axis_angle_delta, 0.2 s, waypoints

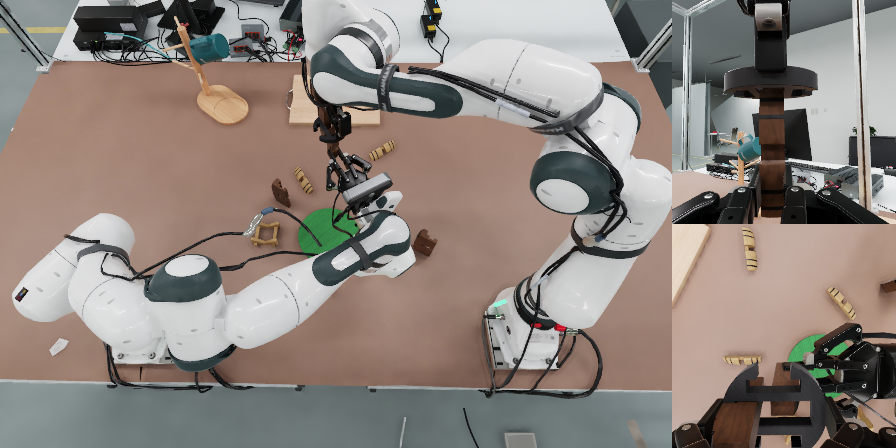R 359 3 367, 1 0 -100, -86 -51 -1, 83. L 345 -5 283, 85 49 17, 50 -87 1, 21. Camera -281 -27 1123, 44 2 -90, 2 -100 -1

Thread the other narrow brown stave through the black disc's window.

right position: -0.1 0.0 -0.1; rotation: 0.10 0.93 -0.35 0.5; gripper: 4.4
left position: -0.1 0.1 0.3; rotation: -0.74 0.67 -0.02 0.8; gripper: 0.0
